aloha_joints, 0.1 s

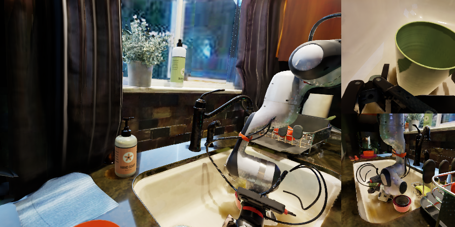R joints -9 57 9 -123 60 120 1, 313 205 -188, -37 84 -40, 91 42 3, 88. Camera 122 614 310, 82 -54 -20, -54 -84 7
[-0.163, 1.001, 0.161, -2.143, 1.047, 2.103, 0.023, 1.00]

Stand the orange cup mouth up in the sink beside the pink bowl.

[-0.191, 0.743, 0.125, -2.280, 0.975, 1.987, 0.151, 1.00]
